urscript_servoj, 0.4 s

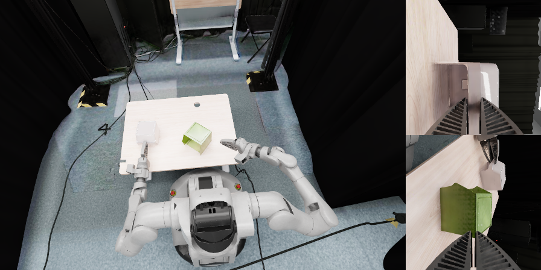R joints -100 -53 14 -124 -37 31 29, 452 -122 176, 57 68 -46, 29 35 89, 4. L joints 93 30 1 -81 -118 8 -34, 548 371 69, 100 -9 4, -4 1 100, 19. Camera -140 23 1300, 50 -3 -86, -9 -100 -2
servoj([-1.7494, -0.9306, 0.2484, -2.1698, -0.6373, 0.5365, 0.5031]) # right
rq_move(246) # right
servoj([1.6172, 0.5268, 0.0238, -1.4123, -2.0558, 0.1389, -0.5885]) # left
rq_move(215) # left

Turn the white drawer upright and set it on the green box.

rq_move(243) # right
servoj([1.6461, 0.5303, 0.0002, -1.4699, -2.0626, 0.1311, -0.5558]) # left
rq_move(255) # left
